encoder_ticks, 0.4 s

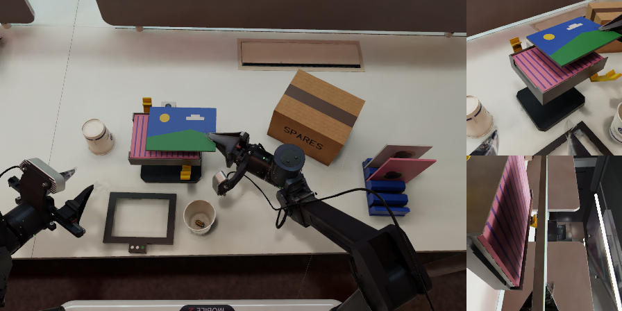R joints 26 99 49 48 -33 -91, 391 -16 198, 52 86 -3, 3 2 100, 5. L joints 11 43 48 -34 42 22, 277 229 250, 75 -54 -38, -58 -81 0, 49. Camera 8 -11 957, 41 -6 -91, -2 -100 6
2347,3170,2605,2589,1668,1010,5,2171,2534,2600,1666,2520,2295,49

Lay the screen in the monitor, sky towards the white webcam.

2356,3200,2591,2657,1671,1014,0,2171,2534,2600,1666,2520,2295,50
